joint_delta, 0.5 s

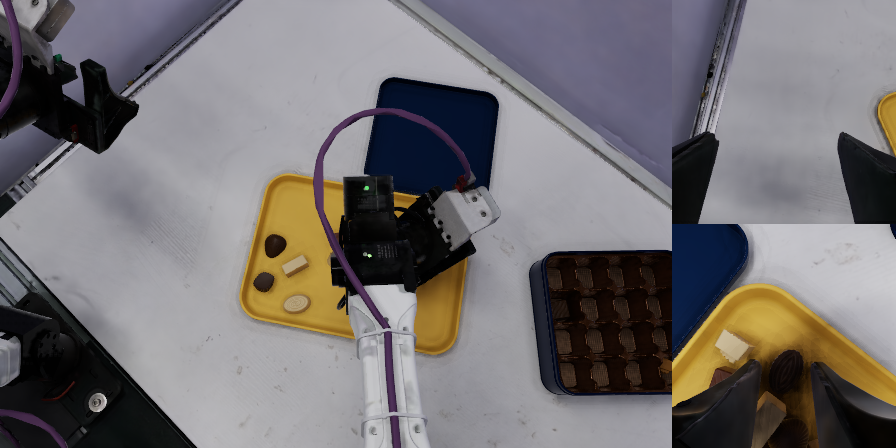R joints 45 148 126 -42 47 55, 473 25 29, 73 -30 -62, -37 -93 2, 35. L joints 28 58 52 -27 14 9, 293 421 223, 84 17 -51, 20 -98 0, 86. Camera 247 -6 762, 19 20 -96, 68 -73 -2

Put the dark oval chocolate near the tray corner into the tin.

R500502503495497502480
